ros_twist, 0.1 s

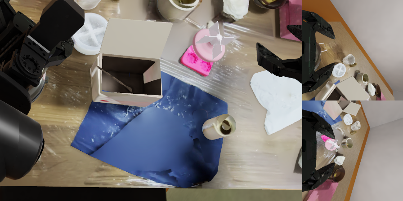R 412 -306 173, 71 36 -60, 47 -88 3, 95. L 433 185 171, 76 -20 -62, -51 -78 -36, 95. Camera 124 210 853, 18 -32 -93, -5 -95 31

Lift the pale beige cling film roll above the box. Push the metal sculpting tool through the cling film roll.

right_twist: {linear: {x: -0.115, y: 0.036, z: -0.039}, angular: {x: -0.03, y: 0.05, z: 0.31}}
right_gripper: {position: 0.095}
left_twist: {linear: {x: -0.055, y: -0.045, z: 0.009}, angular: {x: 0.51, y: -0.09, z: -0.50}}
left_gripper: {position: 0.095}
